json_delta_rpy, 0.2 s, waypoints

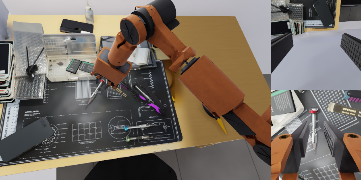R 475 92 58, 18 18 -97, -52 -81 -25, 24. L 382 391 339, -3 -1 -100, -100 2 3, 73. Camera 200 88 608, 40 -17 -90, -13 -98 13

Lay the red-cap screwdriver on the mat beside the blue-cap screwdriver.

{"right": {"position": {"x": 2.1, "y": 2.2, "z": 2.5}, "rotation": {"roll": 0.4, "pitch": -0.1, "yaw": 0.2}, "grip": 0.35}, "left": {"position": {"x": 0.1, "y": 0.0, "z": 0.1}, "rotation": {"roll": 0.0, "pitch": -0.1, "yaw": 0.0}}}
